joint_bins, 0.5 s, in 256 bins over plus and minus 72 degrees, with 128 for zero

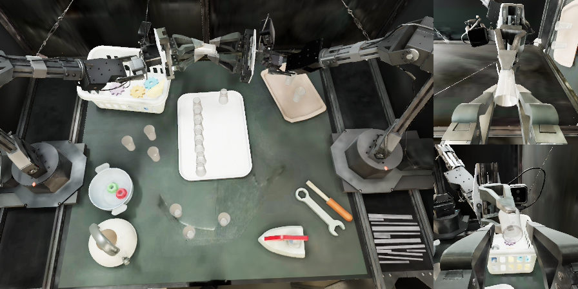R joints -40 9 37 144 63 -157, 242 -20 255, 15 98 16, 99 -15 0, 45. L joints 35 4 37 -154 44 72, 244 14 255, 33 -94 -1, -1 0 -100, 32. Camera -295 -3 842, 41 -2 -91, -5 -100 0

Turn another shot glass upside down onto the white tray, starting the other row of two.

128 128 128 128 128 128 115 128 128 128 128 128 128 111
